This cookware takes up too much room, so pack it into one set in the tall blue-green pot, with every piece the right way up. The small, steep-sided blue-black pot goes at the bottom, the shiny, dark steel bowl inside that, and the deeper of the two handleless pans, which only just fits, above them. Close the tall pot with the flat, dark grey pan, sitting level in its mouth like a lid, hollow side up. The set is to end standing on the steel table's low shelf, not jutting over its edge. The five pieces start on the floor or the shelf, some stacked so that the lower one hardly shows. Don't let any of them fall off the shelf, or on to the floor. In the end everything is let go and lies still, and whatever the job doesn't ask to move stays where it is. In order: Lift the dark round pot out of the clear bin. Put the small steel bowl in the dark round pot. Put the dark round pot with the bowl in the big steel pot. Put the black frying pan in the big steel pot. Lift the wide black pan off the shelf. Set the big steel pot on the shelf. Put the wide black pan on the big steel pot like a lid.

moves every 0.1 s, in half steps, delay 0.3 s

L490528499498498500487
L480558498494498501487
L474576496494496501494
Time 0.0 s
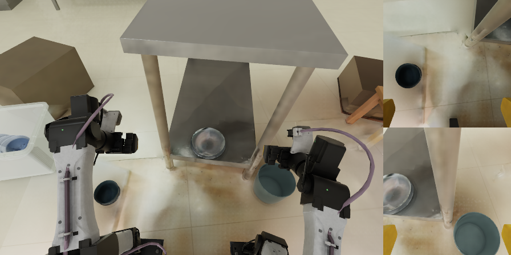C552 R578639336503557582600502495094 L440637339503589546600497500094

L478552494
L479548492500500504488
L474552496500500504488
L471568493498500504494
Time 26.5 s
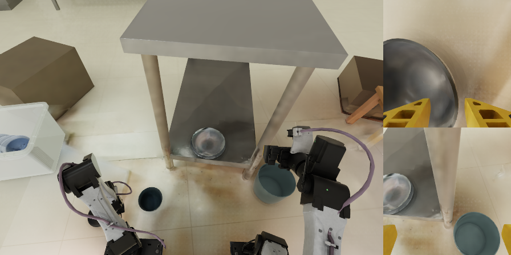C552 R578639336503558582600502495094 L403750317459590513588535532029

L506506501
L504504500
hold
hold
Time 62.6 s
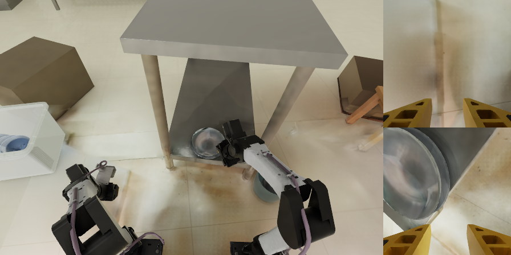C552 R533685356483591538538542417031 L417704324503593536600499494026

R497492506
R497492506
R497492506
R498494504
R498494504
R500496502
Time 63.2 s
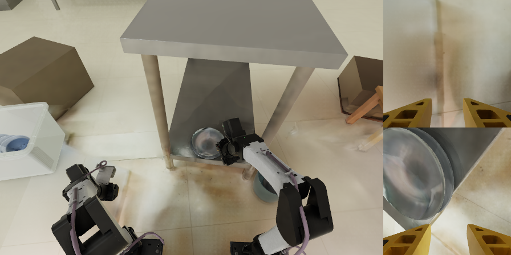C552 R533685357482591539537543417031 L417704324503593536600499494026

R500496502
hold
hold
hold
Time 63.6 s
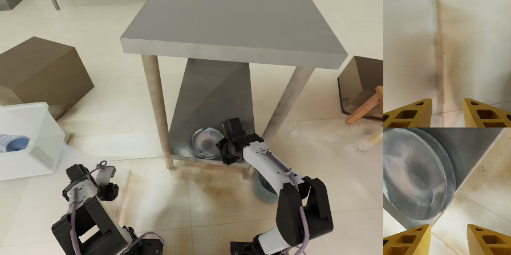C552 R533685357482590539536543417031 L417704324503593536600499494026

hold
R497516510
R496536520
R496558520
R497578514490500497500
R502566498488500497500
R503564492486500497500
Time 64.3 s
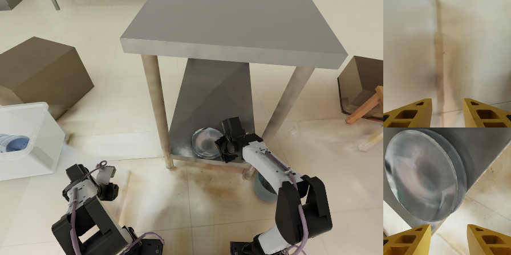C552 R531685361481588544535548420031 L417704324503593536600499494026

R503560494490500497500
R503556494490500497500
R503558490488500497500
R503554490488500497500
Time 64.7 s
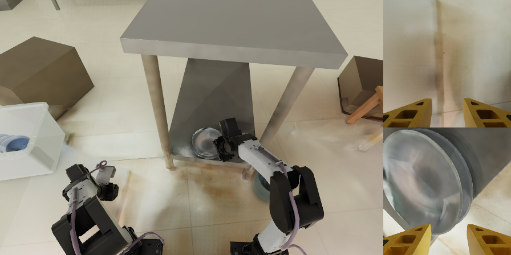C552 R530691365481588544535548420031 L417704324503593536600499494026

R501554490488500497500
R503546486488500497500
R503540488490500497500
R501538492492500497500
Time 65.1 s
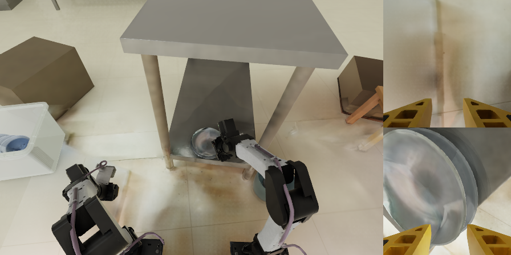C552 R530695367481588543535548419031 L417704324503593536600499494026

R501542494492500497500
R501542494492500497500
R503538492492500497500
R503532490492500497500
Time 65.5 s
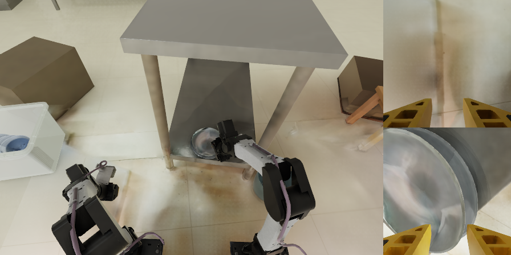C552 R529697368481588543535547419031 L417704324503593536600499494026

R503528488492500497500
R503524488492500499500
R503524488492500499500
R503524488494500499500
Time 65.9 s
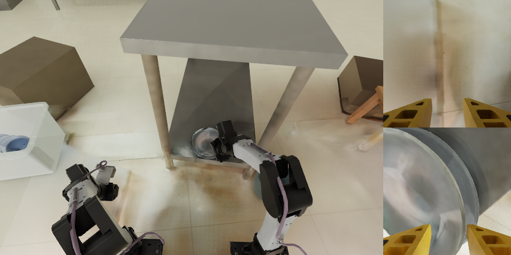C552 R529700369481589542535546419031 L417704324503593536600499494026

R503520488
R503516488
R503514488
R503510492
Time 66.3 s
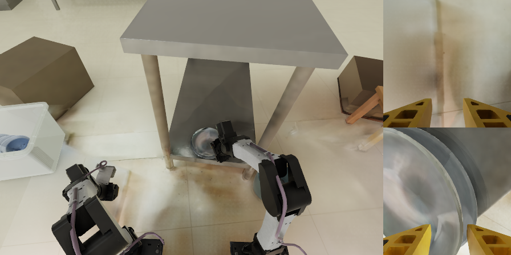C552 R529701369481589542535546418031 L417704324503593536600499494026

R500504496
R500502498
hold
hold
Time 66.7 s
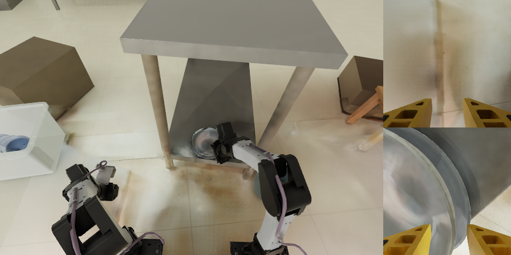C552 R529702368482590540535544418031 L417704324503593536600499494026

R500500500500500500469
R500500500500500500469
R500500500500500500490
hold
hold
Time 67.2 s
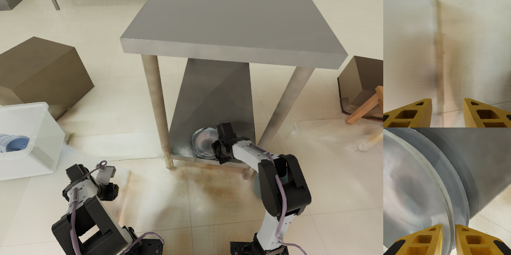C552 R530703368481590540534544417003 L417704324503593536600499494026

hold
L525498508504516504500
L552494519507530509500
R499472486500496496497 L572492525509540511500
R499444472503494494497 L576490525509542513500
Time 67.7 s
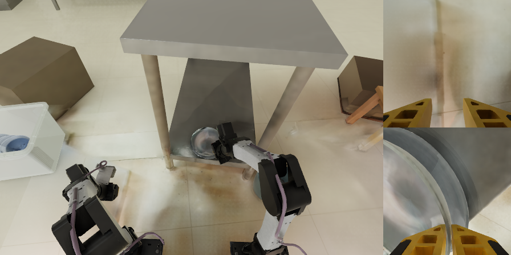C552 R530703368481590540534544417003 L417704324503593536600499494026

R498436474505492494497 L557494517507534511500
R498434462511488495497 L547496513507528511500
R497434451516484496497 L545498512507528513500
R498430434519480494497 L551498515507530513500
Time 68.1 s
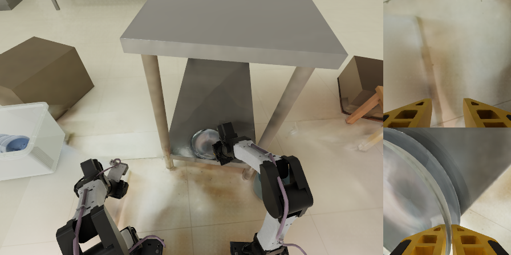C552 R531702364483592536535540415003 L428703329507592539597503474026

R496440453518484496497 L533500509505522511500
R504450454516482498497 L533500507503522510500
R513454451516482498497 L539498510505526513500
R520450438518478498497 L549496515507530513500
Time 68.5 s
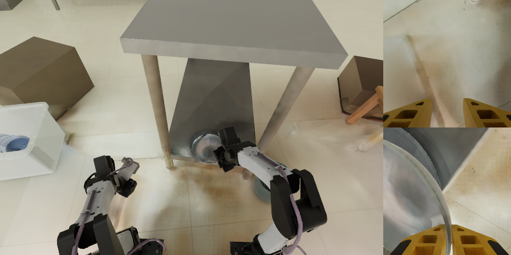C552 R532697353484592535543538418003 L436702332509591541591509460026

R512452459518484500497 L533498509507522511500
R515452465516482500497 L533498507507520513500
R524456460514480501497 L537498510507524513500
R532460443512478499497 L547496513509528515500
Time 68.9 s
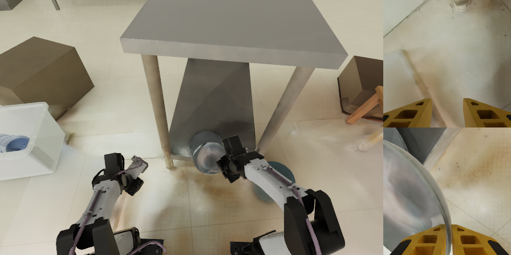C552 R535695341484593534552537423003 L443701334511590542585513448026

R519462466514482503497 L531498509507520511500
R521464470512480503497 L531498509507520513500
R531468465508478505497 L537496512509524515500
R543474448504476502497 L547496517509528515500
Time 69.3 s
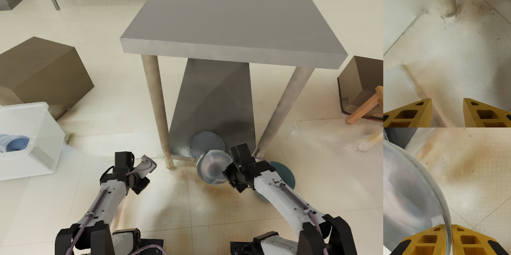C552 R541693330484593532561535429003 L452700336513589544575520437026

R523472470508480505497 L531498513507520513500
R524474476508478505497 L531496515507520513500
R537478473503480506497 L538492520511524515500
R550482463500478504497 L548488525513528515500
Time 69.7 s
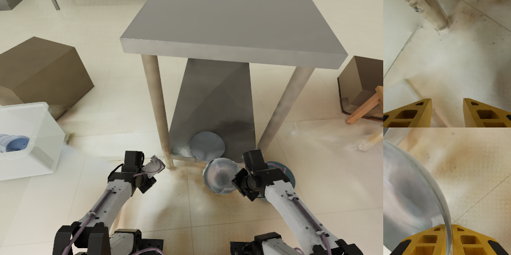C552 R548692321484595526566530431003 L458699337515588545567525430026

R530482481508480505497 L532486523511520513500
R532484485508480505497 L532484527513520513500
R542486482505486507497 L541482530515522513500
R557488473499488506497 L551480533517528516500
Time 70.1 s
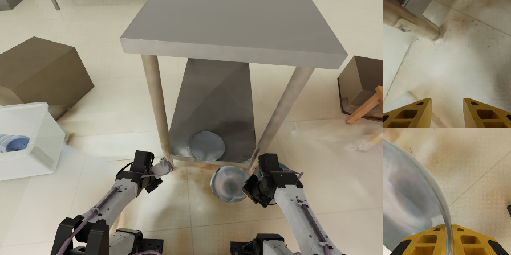C552 R557692314483597519569525432003 L465700338516588545556530423026

R537486489506486505497 L536482528513520511500
R540490498508490505497 L536482528513520513495
R552490501508498503497 L544482528515522513495
R569492497504504502497 L553480531519528514500
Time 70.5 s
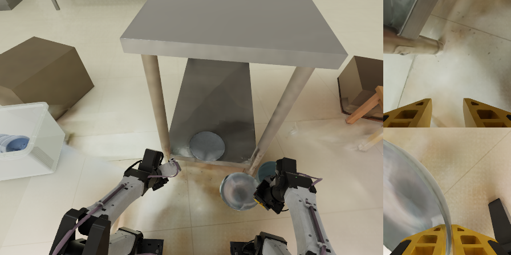C552 R567693308483598513570521432003 L472699341517586547545536418026

R548488503 L538482528515520511500
R557486515508504497497 L538482526515520513500
R570486525510512497497 L545480528517522514500
R586490526508522497497 L557478532519528516500
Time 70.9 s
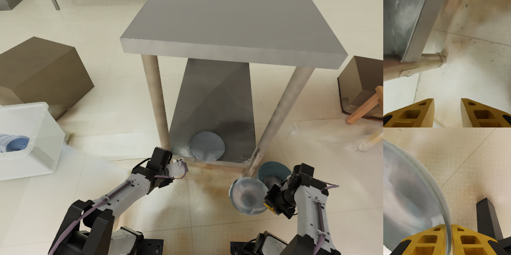C552 R576696304482598509568519429003 L479698343519585550533542415022

R564488526511514495497 L538482526515520511500
R563490536513516493497 L540482526517520514500
R570492545513522495497 L549482529519524514500
R581496552515528495497 L559480532521528514500
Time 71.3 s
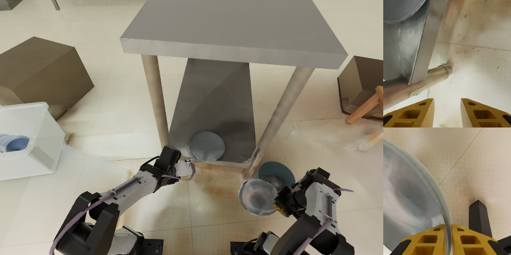C552 R587698303482598508560517422003 L487697345521583552518549415022

R578496564514534497497 L561480530521528516500
R571498573516536500497 L561480530520528518500
R565498577516538500497 L559480530521528516500
R544490561516530500497 L540482524517520512500
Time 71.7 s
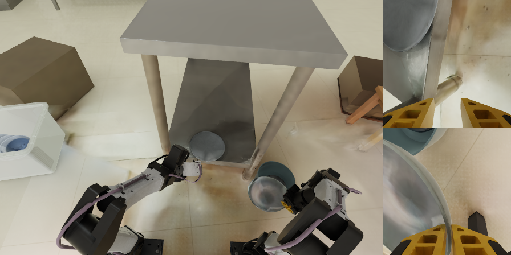C552 R595701307485598510554517418003 L494696348523581554506555416022

R533486557518526502497 L532484521515516511500
R528486561518522502497 L532486519515514509500
R530486565520522502497 L534484521515514509500
R526482563520520502497 L529486517513512507500
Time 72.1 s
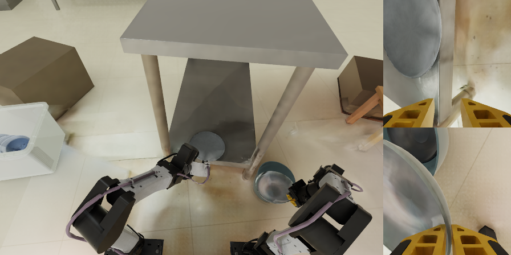C552 R603705314487598513543517411003 L502696350526579556492560420022

R519480558520516502497 L524486518511510507500
R517478558518512502497 L521486516510508505500
R515478556518512502497 L521486516510508505500
R517476554518510502497 L521486514510508505500
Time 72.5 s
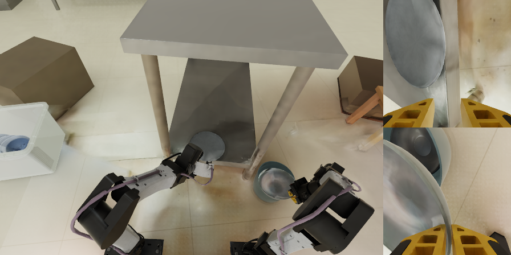C552 R607707318489598516535519408003 L506695351527577558485563424022

R517476554518510500497 L521486514510508503500
R517476554520510500497 L521488514510508503500
R513474549518508500497 L517488514510506503500
R510472543518506502497 L515490511508504503500
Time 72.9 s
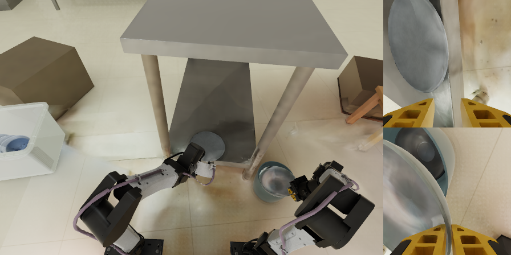C552 R608709321489598517531520407003 L508695352527576558481564425022

R510470541516504500497 L511488511506502503500
R510470539516504500497 L511488511506502501500
R510470539516504500497 L509488511506502501500
R510470539516504500497 L509490509
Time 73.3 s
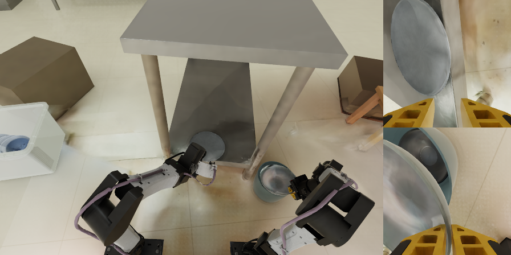C552 R609709323489598519529521407003 L509695353528576559479565427022

R507474533514502499497 L507492509
R502484520510502501497 L505494507
R499490510
R502494504
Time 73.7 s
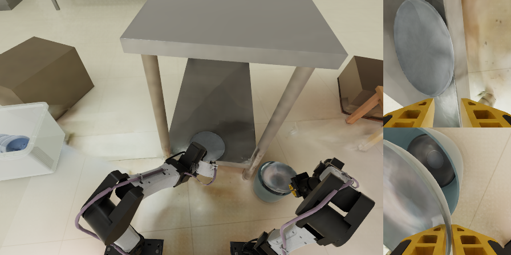C552 R610707326490597522528524407003 L510694353528575560478566428022

R502494504
R504494502
R504494502
R502496500
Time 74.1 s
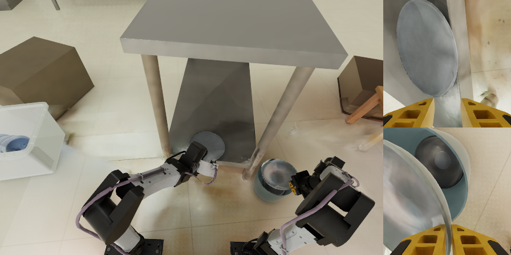C552 R609706327489596525527527408003 L510694354528574561478566429022

hold
hold
R498514498494506497497
R496530498488514497497
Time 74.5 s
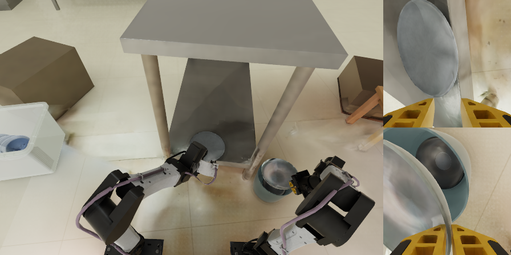C552 R610706328489596525527527408003 L510693354528574561478567429022

R494542495484516498498
R492556483478516500497
R492566477476514504497
R491570473476510504498
R491566471478506504497
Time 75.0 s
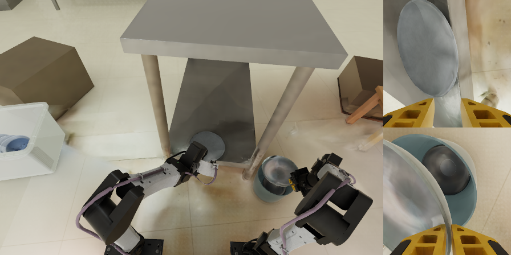C552 R611706331494596527524528407003 L510693354528574561478567429022

R489560471480504502497
R489554471480502502498
R487550471482502502497
R487554471480504504497
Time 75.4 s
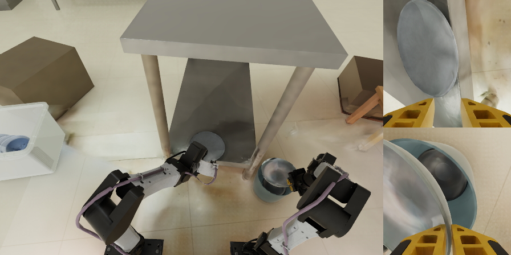C552 R611712332495597522521523405003 L510693354528574561478567429022

R487556471480504504497
R489558471480504502497
R491556471480504502497
R489550469480504502497
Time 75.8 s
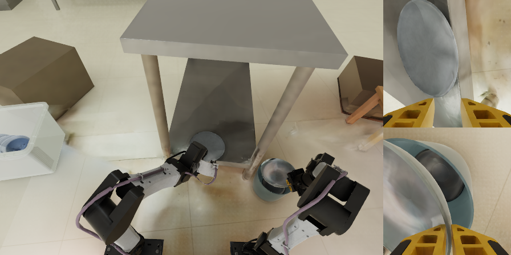C552 R611714332495598521521522405003 L510693354528574561478567429022

R491544465480504502497
R491540467482504500497
R491538467482504500497
R491538467482504500497
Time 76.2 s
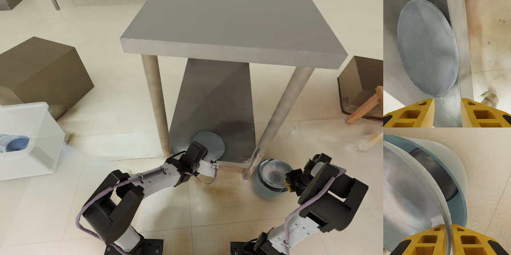C552 R611716333494598520521521405003 L510693354528574561478567429022

R491538465482504500497
R493534469484504502497
R496520476488502501497
R497506488
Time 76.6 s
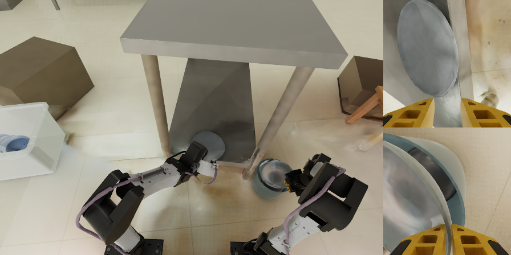C552 R610718332495598519521519404003 L510693354528574561478567429022

R497504490
R497504490
R497504490
R499504492
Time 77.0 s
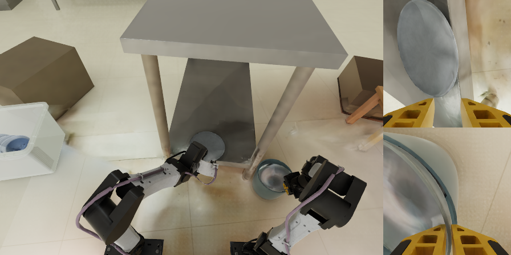C552 R610720330494599515519516403003 L510693354528574561478567429022

R499504492
R499504492
R499504492
R499504494
R500502496
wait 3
R502500500500498500514
